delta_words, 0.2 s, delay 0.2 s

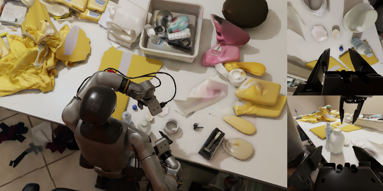R 38 1473 522, -50 26 82, 85 0 52, 80. L 11 1444 664, -1 100 1, -84 0 -53, 46. Camera 1559, 0 90 44, 100 0 0

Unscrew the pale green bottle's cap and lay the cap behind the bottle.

R right 0 tipaway 0 open 1 L up 2 near 3 tipnear 1 open 1
